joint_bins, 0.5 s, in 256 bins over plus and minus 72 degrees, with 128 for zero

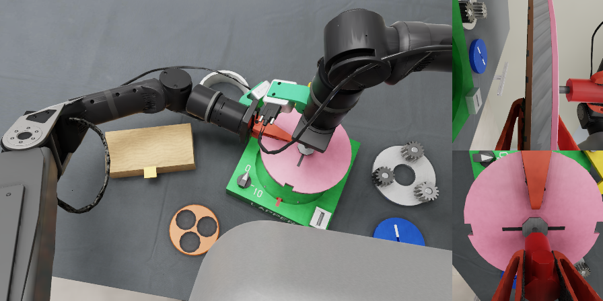R joints 45 166 -72 3 -92 24, 387 -43 235, 0 -3 -100, 95 -32 1, 22. L joints -11 157 -107 -79 57 23, 398 -5 163, -31 -95 0, 0 0 100, 12. Camera 160 73 787, 31 4 -95, 13 -99 0

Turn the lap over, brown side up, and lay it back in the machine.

127 127 128 127 128 140 27 128 128 127 128 128 128 0
